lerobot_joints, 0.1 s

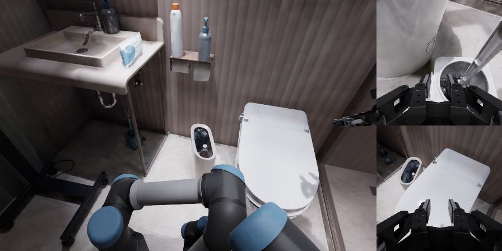R joints -224 -119 102 -83 -48 -75, 425 -347 798, 56 39 -73, 57 -82 0, 30. L joints -262 -20 126 -238 -74 -17, 269 -145 134, 36 -60 -71, -86 -51 0, 27. Camera -196 -1 1234, 71 21 -67, 28 -96 0
{"right_j1.pos": -224.2, "right_j2.pos": -118.6, "right_j3.pos": 101.6, "right_j4.pos": -82.9, "right_j5.pos": -47.8, "right_j6.pos": -75.4, "right_grip.pos": 35, "left_j1.pos": -262.3, "left_j2.pos": -20.2, "left_j3.pos": 125.9, "left_j4.pos": -237.7, "left_j5.pos": -74.1, "left_j6.pos": -16.9, "left_grip.pos": 32}

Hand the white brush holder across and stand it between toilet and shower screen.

{"right_j1.pos": -224.2, "right_j2.pos": -118.6, "right_j3.pos": 101.6, "right_j4.pos": -82.9, "right_j5.pos": -47.8, "right_j6.pos": -75.4, "right_grip.pos": 35, "left_j1.pos": -261.7, "left_j2.pos": -19.0, "left_j3.pos": 123.9, "left_j4.pos": -236.8, "left_j5.pos": -74.5, "left_j6.pos": -16.4, "left_grip.pos": 29}
